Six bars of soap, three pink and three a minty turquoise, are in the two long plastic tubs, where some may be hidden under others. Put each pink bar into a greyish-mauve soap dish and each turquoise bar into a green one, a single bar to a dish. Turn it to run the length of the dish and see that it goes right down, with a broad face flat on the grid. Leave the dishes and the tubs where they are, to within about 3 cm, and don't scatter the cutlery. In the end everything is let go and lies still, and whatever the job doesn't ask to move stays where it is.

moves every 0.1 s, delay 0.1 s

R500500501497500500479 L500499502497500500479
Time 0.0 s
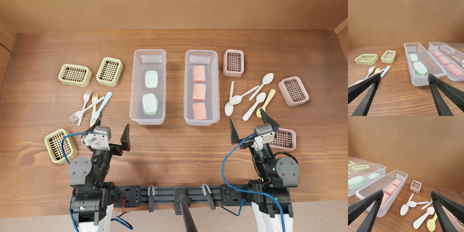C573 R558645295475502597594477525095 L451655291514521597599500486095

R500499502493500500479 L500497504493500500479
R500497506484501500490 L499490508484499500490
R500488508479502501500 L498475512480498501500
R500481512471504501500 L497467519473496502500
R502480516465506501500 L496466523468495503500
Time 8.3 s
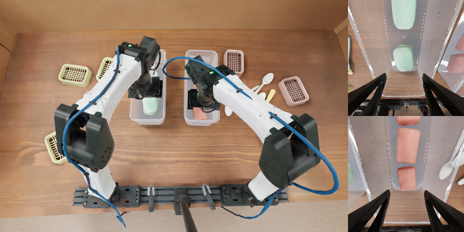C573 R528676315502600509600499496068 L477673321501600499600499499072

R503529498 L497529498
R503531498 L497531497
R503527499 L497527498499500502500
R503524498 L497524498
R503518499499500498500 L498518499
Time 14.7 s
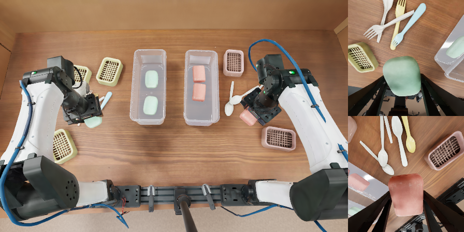C573 R576662298507600500552496414058 L423665296501600498594500535063

R556496476506538498490 L436492466505494504490
R551498478506534497490 L442495470504495504490
R548500479505532497490 L447498472503496504490
R541504481504527497490 L455503475502497503490
R537508483503524497490 L460510477500498501490
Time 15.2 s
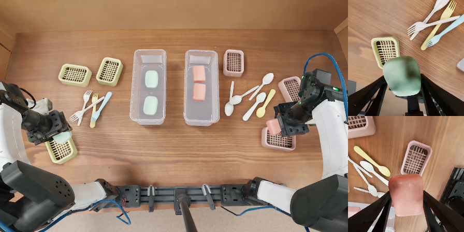C573 R599666289508600498504498400058 L398666283499600501587501548063

R528512487502519498490 L469516482499499500490
R523516489500515499490 L476519485499499499490
R514519493499510500490 L486516490
R508520495498506500490 L491514494
R502513498499502500490 L496508498
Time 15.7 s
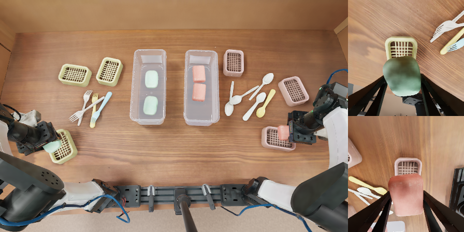C573 R607674285508600496484498401058 L390676278501600499586500551063

R500507500500499500490 L499504500
hold
L498497501
R500498501 L498496501
R500498501 L498495501
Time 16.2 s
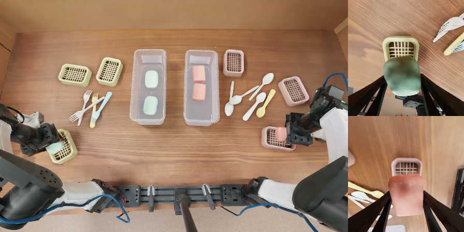C573 R607677284508600495483497401058 L390678278502600498586499550063

R500498501 L498495501
R500498502 L498495501
R500498501 L498495501
R500498501 L498495501
R500498501 L498495501
R500497501 L498495501
R500497501 L498495501
R500497501 L498495501
R500497501 L498495501
R500497501 L498495501
R500497501 L498496501
R501497501 L498496501
R501497501 L498496501
R500497501 L498496501
R500498501 L498496501
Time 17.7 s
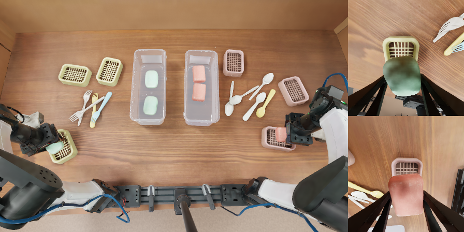C573 R607677284508600495484497401058 L390678278501600499586499550062

R500498501 L498496501
R501498501 L498497501
R501497501 L498498501
R500497501 L498498501
R500497501 L499498501
R501498501 L499498501
R501500501501502499490 L497500500500502500490
R501503501501503499490 L496502500500503500490
R501511500501506499490 L493508499500508500490
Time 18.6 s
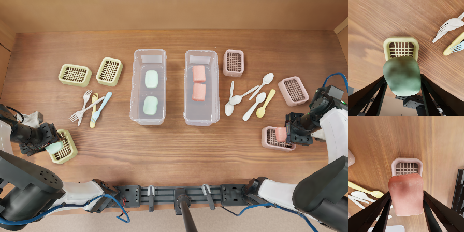C573 R607677285508600496484498401058 L390678278501600499587500549062

R500519498501509500490 L491514499500511500490
R500523497499509501490 L493521498499511499490
R500525496498509501490 L498527496498510497490
R500522496498507501490 L503531494496507495490
R500519495498505501490 L508531492495504494490
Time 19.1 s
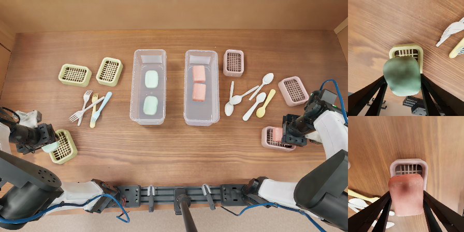C573 R608685285509600497477499403058 L385680279496600503592502540062

R500514496498504501490 L508526492496502495490
R500511497498503501490 L508522492496501495490
R500507497498503501490 L508519493496501495490
R501505497 L507517493496500495490
R501504497 L508517493496500495490
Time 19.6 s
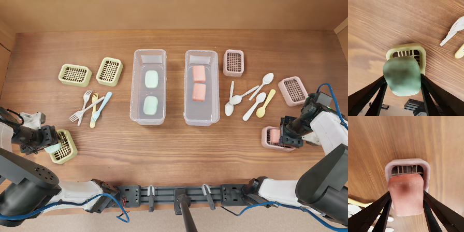C573 R608687285508600497476499403058 L385683279497600503592502538062

R501504498 L508517493496500495490
R500504498 L508516493496500495490
R500504498 L508516493496500495490
R500503498 L508516493496500495490
R500503498 L508516493496500495490
R500503498 L507516493496500495490
R500504498 L506513494497500496490
R500503498 L503507497
R500503498 L502504498
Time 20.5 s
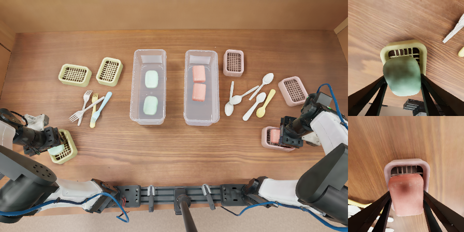C573 R608688284508600496476498403058 L386686278500600500592500538062

R501503498 L502504498
R500503498 L502504498
R500503498 L502504498
R500503498 L502504498
R500503498 L501503498
R500503498 L501502499
R501502499
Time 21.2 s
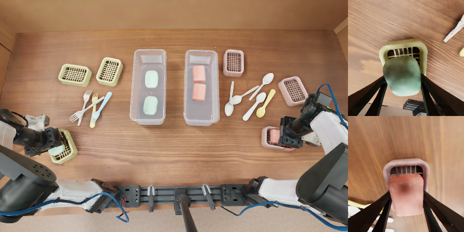C573 R607688284508600496475498403058 L387687277501600499592500538062

hold
hold
hold
hold
R501499500500500499514 L500501500500500500514
hold
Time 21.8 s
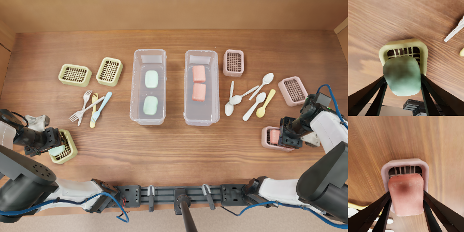C573 R608688284507600495474497403060 L387687277501600499592499538064

R501499501 L500500500
R501499501501500499496 L500499500500500500490
R503490505503500498500 L496491503501500502492
R506481509505500497500 L493482506503500504500
R506467510505500497500 L492469506503500505500
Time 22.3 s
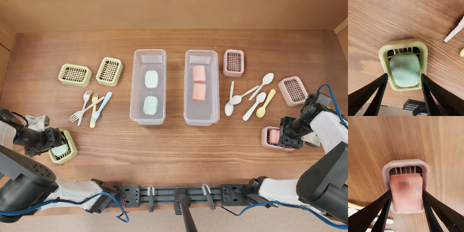C573 R608688284508600495474497403060 L387687277501600499592500538067

R507454512506500496500 L490456508504500506500
R498445518508494496507 L498443513506501506506
R488443523508489498507 L507438517507502506506
R471452535508479499513 L530446524509504505506
R459461546509471501510 L550456533511506503500
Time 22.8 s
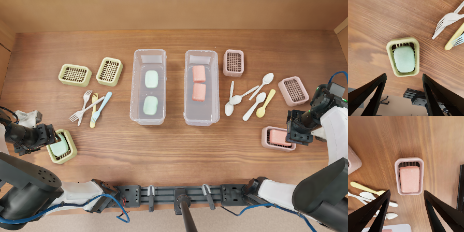C573 R605671289510599499481501402072 L389672279499600501593501536074

R448473551509465502505 L567469537511507501500
R444480552509463503500 L575481534511506498500
R441488552508462502489 L579489531509505496490
R441491552507462501489 L579491530509504496490
R442490553508461499494 L576489534511503498495
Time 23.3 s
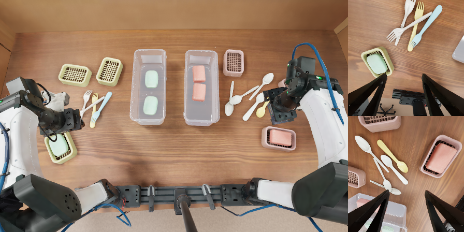C573 R584665309507599512528510404066 L418665294499599511598499519066

R442488553509461498500 L574487535512502498500
R442488552510461496500 L573484536512501499500
R442487551510461495500 L571482537511501499500
R443488551510461493500 L568483538511501500500
R445487551510461491500 L564485540510500501500
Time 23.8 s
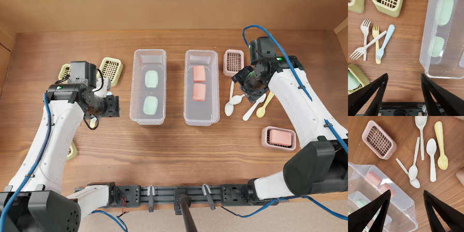C573 R561663330502596526569518430065 L449662309503597525600496505066

R446488550510462489500 L559492535508500501500
R447488549511462488500 L555496532508500502500
R451491545511465488500 L547502528507499502500
R454493542510467488500 L541506525506499502500
R459499536508471488500 L529514518504499502500
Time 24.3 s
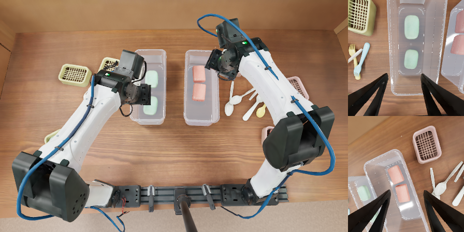C573 R541661350499592539594514469065 L472666320502595530600498498066

R462503533507473489500 L521519513502499502500
R469512525504478490500 L511520506500498502500
R474517520503481491500 L505522499498498503500
R483521511501487494500 L501519496498499502500
R488522505499490495500 L500515495498499502500
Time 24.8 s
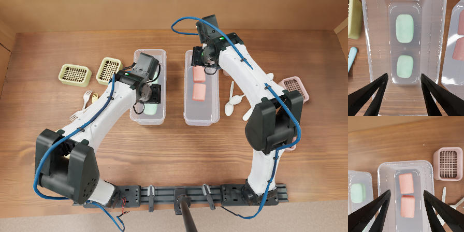C573 R531669359500591542600504493065 L476675322500595530600500499066

R493517501498494497500 L501508497
R496517498497496499500 L502504498
R496512497498497500500 L502502499
R496509496498497500500 L502501499
R496508496498497500500 L502501499
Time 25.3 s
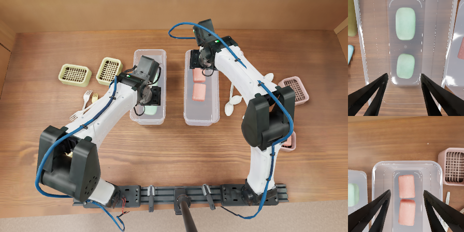C573 R531673360501591541600502495065 L476676322500596529600501499066

R496505498498497500500 L502501499
R496505498498497500500 L502501499
R495505498498497500500 L502501499
R495505498498497500500 L502501499
R495504498498497500500 L502501499
R496504498499497500500 L502501499
R495503498499497500500 L502501499
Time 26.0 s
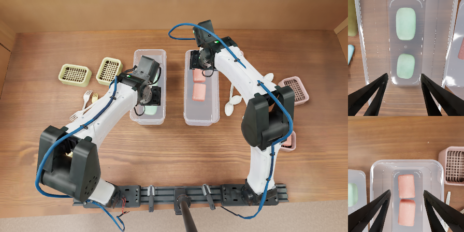C573 R531673360501591541600502495065 L476676322499596529600501499066

R496503498499497500500
R496504498499497500500
R495504498499497500500
R496504498498497500500
R496504498498497500500
R495504498499497500500
R495503498499497500500
R496503498499497500500
R496504498499497500500
R496504498498497500500
R496504498498497500500
R495503498499497500500
R495503498499497500500
R496504498498497500500
R496504498499497500500
R495507498499497500500 L500503500
R495510498498497500500 L500507500
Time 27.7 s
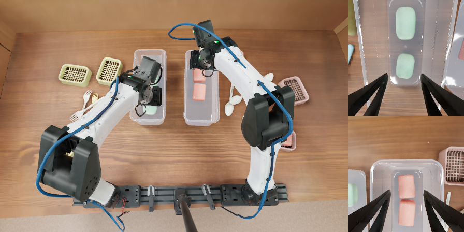C573 R531673360501591541600502495065 L476677322499596529600502499066

R495520497498497499500 L500516500
R495529497498498499500 L499523499
R496537495497498499500 L499528498
R496540494497498498500 L498530498
R496536494497498498500 L499526499
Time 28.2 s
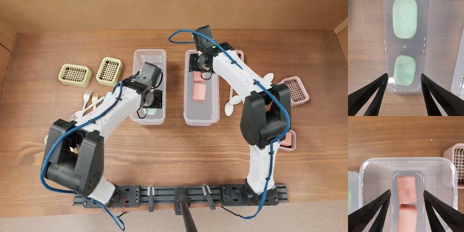C573 R530682361501591542600502495065 L476686322499595530600501500066

R496531495497498498500 L498523498
R495525495498498499500 L499518499
R495521495498497499500 L499514499
R495517495498497499500 L499510500
R494514495498497499500 L499506500
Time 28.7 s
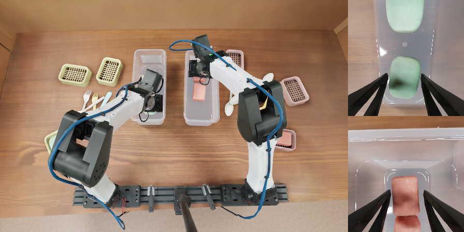C573 R531690361502591541600501494065 L476694322499596529600502500066

R495511495498497499500 L499503500
R495509495498497499500
R494508495498497499500
R494508495498497499500
R494508495498497499500
R495508495498497499500
R494508495498497499500
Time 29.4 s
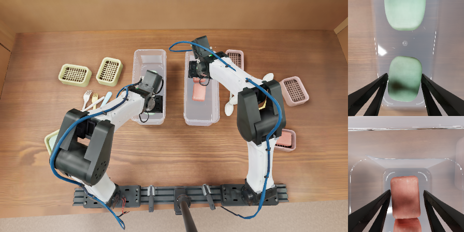C573 R531691360502591541600501494065 L476695321499596529600502500066

R495507496498498499500
R495505497
R495504497
R495503497
R495502497
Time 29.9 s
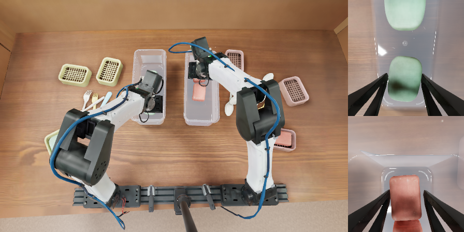C573 R531692360502592540600500495065 L476695321499596529600502499066

R495502498
R495502497
R495502498
R495502498
R495502498
R495502498
R495502498
R496501498
R497500499
R498499500
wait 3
R499499500500499500478 L500500500500500500477
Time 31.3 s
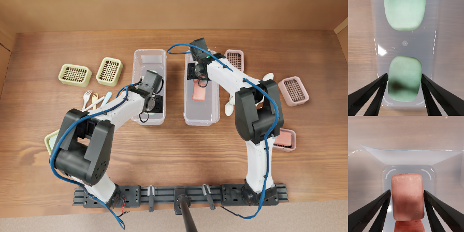C573 R530693359502592539600500496065 L476695321499596529600502499066

R499499501500499500478 L500500500500500500477
R499499501500499501487 L500500500500500500484
R499498501501499501487 L500499501500500500484
R499498501501499501487 L500499501500500499484
R499498501 L501498501
R497485504503500502490 L503488506502500499490
R496472508505500503490 L505478511505501498490
R495457508506500503490 L505465513505500498490
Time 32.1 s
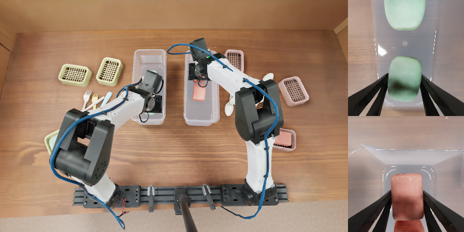C573 R530693359502592539600499496057 L476695321499596529600502499060

R495442508507500503490 L506452515506500497490
R494423509509500504490 L506435519508500496490
R493406509511500505490 L506423520510500496490
R508393513513501505490 L499413523510501496490
R523389516513501505490 L492408526510501496490
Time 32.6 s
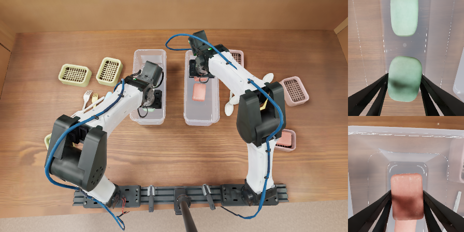C573 R530678357504594535600497497056 L476680322498597526600503498060

R547413523512502504490 L472420537510503497490
R567439529511503503490 L457434545510505498490
R573469528508503502490 L444458549508508499490
R568486524505502501490 L440480549505511501490
R553496522505499501490 L442499545502513501490
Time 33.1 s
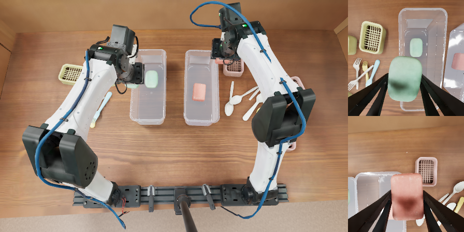C573 R556662365507591540599497489056 L458660340500594534600501497060

R544505523504498501490 L445504541501514501490
R532515517501498502490 L452500538503514501490
R525519514500498502490 L456497537504513500490
R516517510500498502490 L463499532504512500490
R510514507500499502490 L467502529504510500490
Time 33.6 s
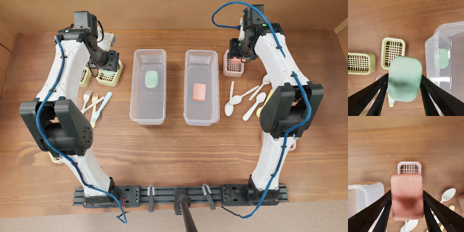C573 R569672370507592537599497490056 L436666355503595532599502485060

R503510504 L475508522502508499490
R499509501500499502490 L481511517501507499490
R500505499 L489512510499505498490
R501503500 L494512505499503498490
L499507503499501499490
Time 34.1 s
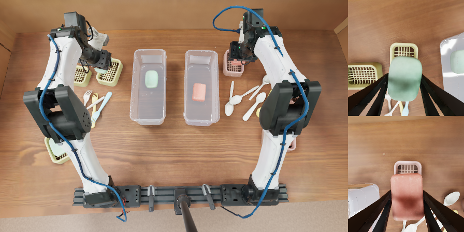C573 R569676370507593536599496491056 L429676359506596528597501478060

L501503502
L501499502
R502499501 L501498502
L501497501
L500497501
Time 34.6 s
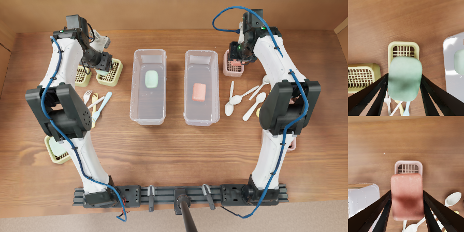C573 R569676370506593536600497491056 L429678359506596527597501477060

L500497501
L501496501
R502499500 L501496501
R502498500 L501496501
R501498500 L500496501
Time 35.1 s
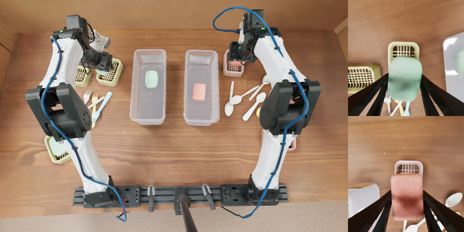C573 R569676370505593536600498491056 L429678359506596527597501477060

R500497500 L501496501
R500497500 L501496501
R500497500 L501496501
R500497501 L500497501
R500497501 L500496501
R500496501 L501496501
R500496501 L501496501
R500496501 L501497501
R500496501 L500497501
R500496501 L500497501
R500497501 L501496501
R500497501 L501496501
R500497501 L501497501
R500497501 L500496501
R500497501 L500496501
R500497501 L501496501
R501500502501501500490 L500499502500499499490
R501503502501502500490 L499502503500498499490
R502512504501504501490 L499509506500496498490
R503521504500505501490 L497516508501494498490
R504527503499505500490 L497519509501494499490
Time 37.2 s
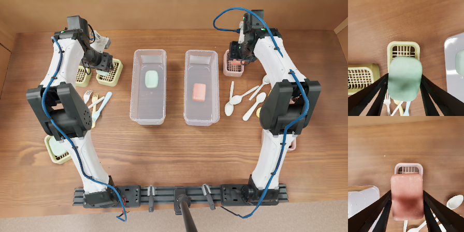C573 R569677372505592540600499490056 L428681361506596528598500479060

R504532502498505500490 L498520505499495499490
R503530501498504500490 L499519502498496499490
R503525500498504500490 L500518503499497500490
R503518499498503499490 L500512502
R503514499499503499490 L499509500
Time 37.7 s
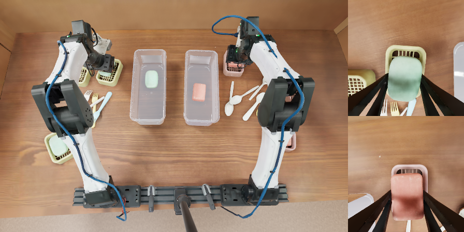C573 R569685374505592540599500488056 L428687363506596529598500482060

R503511499499503499490 L498506500
R503510497498503499490 L498504500
R503509497498503499490 L498503500
R503509497498503499490 L498503500
R503509497498503499490 L498502500
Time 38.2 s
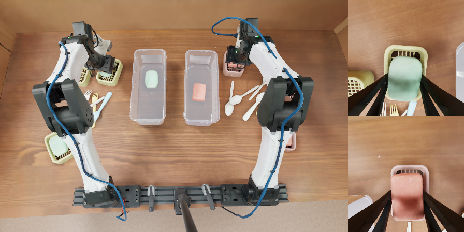C573 R569686374505591540599500488056 L428688363506596529598500482060

R503509497498502499490 L498502500
R503509497498502499490 L498502500
R503509497498502499490 L498502500
R503508498498502499490 L498502500
R503508498498502499490 L499502500
R503507498498502499490 L499502500
R503505498 L498502500
R503504499 L498502500
R503504499 L498502500
R503504499 L498502500
R503504499 L499502500
R503504499
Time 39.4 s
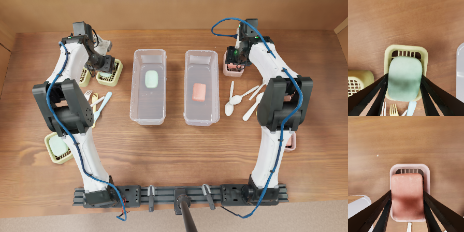C573 R569687374505592540599500488056 L428688363505596528599500483060

R503504499
R503504499
R503504499
R503504499
R503504499
R503504499
R503504499
R503503499
R503503499499501499514 L500500500500500500514
R503502499 L499499501
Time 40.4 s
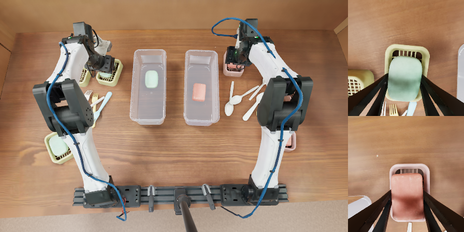C573 R570687374506592540599500487059 L428689363505596528599500484062

R502502499
R499502500499500500491 L500499500500500500490
R499490503502500500493 L500490504502500500492
R499479507504500500500 L499480507503500501500
R499462507505500500500 L499463507505500501500
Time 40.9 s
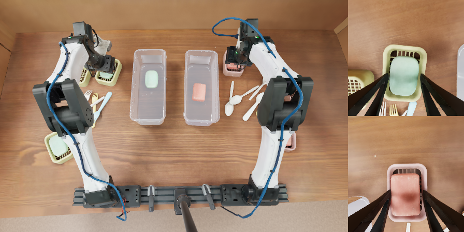C573 R571687374507592539599499486062 L428688363505596529599500484064

R499445508506500500500 L498448508506500501500
R490432503507500500505 L509438504506499501506
R482422498507499501505 L519429503508498501506
R465425480506498502512 L541433496510496500509
R446428468507496502510 L561435492512495500507
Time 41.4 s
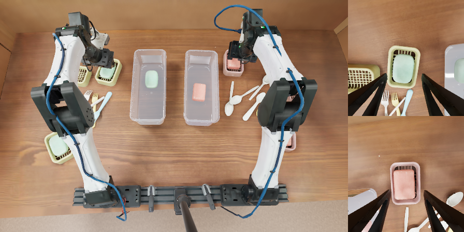C573 R569674371508593535599497485072 L431675363503596529599501486072

R434444454505495503505 L574447485512494499500
R432466444502495503500 L575462481510492498500
R440484444499496503490 L567479479507490498489
R446491448499498502490 L558486480506489498489
R453493457500499502495 L548491483506489498494
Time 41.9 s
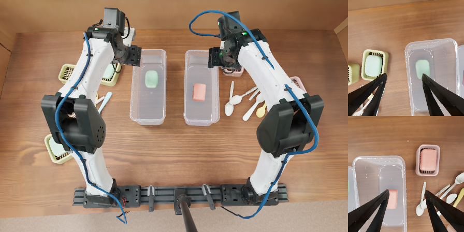C573 R543665350504594533600498494067 L463666358504592539599501490065

R457493462501499503500 L542492486506489498500
R466499471501500503500 L530500489504491499500
R473506476500500502500 L521508492503493500500
R483511484500500501500 L509513494501494501500
R489513490499500501500 L502516495499496502500
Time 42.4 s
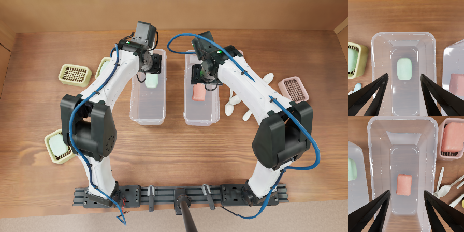C573 R530671339503596529600498496067 L477672354501591542600500498065

R495511494 L498514497498498502500
R497511496499499500500 L497515497
R497509495 L498512497
R497506496 L498508497
R497504496 L498505497
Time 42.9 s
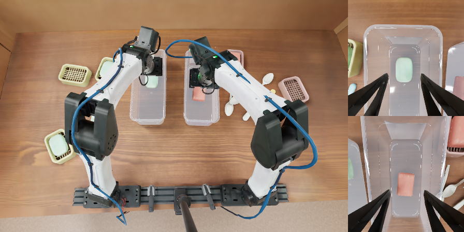C573 R530674338503596529600498495067 L477676354500591541600500499065

R497503496 L498504498
R497503496 L498504497
R497502496 L498503498
R497502496 L498503497
R497502496 L498503498
R497502496 L498503498
R497502496 L498503498
R497502496 L498503498
R497501497 L498503498
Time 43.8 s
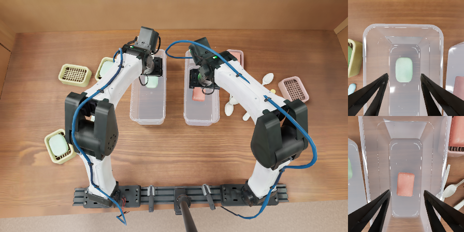C573 R530674338504596528600498495067 L477676354500591541600500499065

R496499498 L498503498
R497498499 L499503498
R497498499 L499502498
R497498499
R497498499
